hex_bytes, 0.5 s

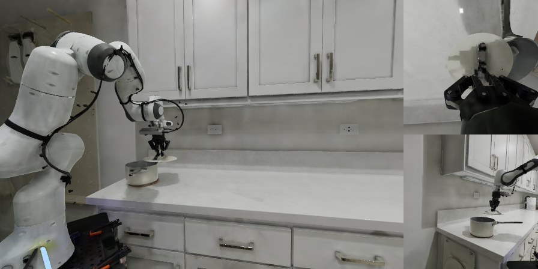R -256 171 1012, 2 99 16, -97 -2 26, 22. Camera 356, 0 5 100, 100 2 0

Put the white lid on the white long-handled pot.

7EBAB081A7F080D779FF7
